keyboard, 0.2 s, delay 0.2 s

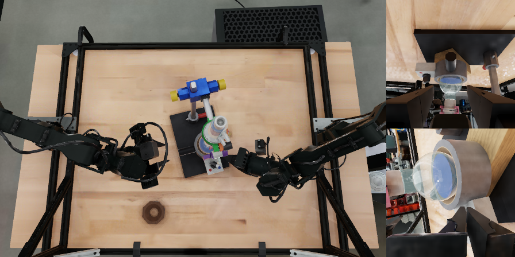R 103 851 90, -82 48 30, 46 88 -13, 0. L -94 801 99, 69 70 18, -25 0 97, 42. Camera 949, -1 98 21, 100 1 0

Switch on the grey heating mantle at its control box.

R> a3 f1 s2 j1
